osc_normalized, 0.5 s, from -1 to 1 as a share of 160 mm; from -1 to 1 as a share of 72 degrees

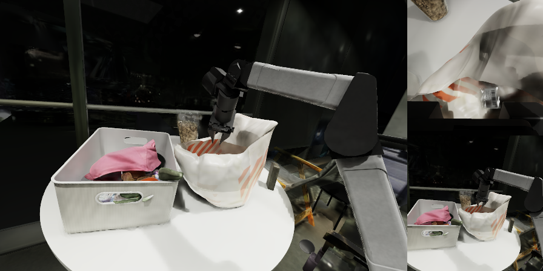R 485 38 232, 48 -42 -77, -69 -72 -4, 23. Camera 88 404 415, 76 -58 -30, -55 -81 18

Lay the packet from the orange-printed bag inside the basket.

[0.024, -0.105, -0.300, -0.056, 0.046, -0.055, 0.35]
